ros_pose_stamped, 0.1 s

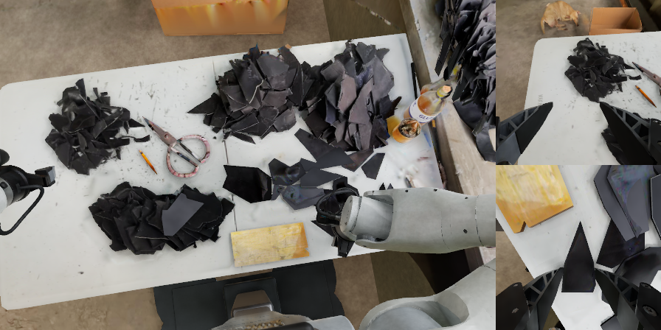R 192 -261 12, 0 1 -100, 91 -41 0, 50. L 431 453 144, 49 -4 -87, -9 -100 0, 78. Camera 158 -10 987, 24 -4 -97, -16 -99 0
right_pose: {position: {x: 0.1918, y: -0.2613, z: 0.0122}, orientation: {x: -0.841, y: -0.541, z: -0.002, w: 0.003}}
right_gripper: {position: 0.0498}
left_pose: {position: {x: 0.4309, y: 0.4531, z: 0.1440}, orientation: {x: 0.965, y: -0.044, z: 0.257, w: 0.010}}
left_gripper: {position: 0.0783}

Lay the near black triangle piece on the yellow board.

right_pose: {position: {x: 0.1914, y: -0.2622, z: 0.0115}, orientation: {x: -0.841, y: -0.541, z: 0.001, w: 0.005}}
right_gripper: {position: 0.0438}
left_pose: {position: {x: 0.4309, y: 0.4532, z: 0.1437}, orientation: {x: 0.965, y: -0.044, z: 0.257, w: 0.010}}
left_gripper: {position: 0.0786}
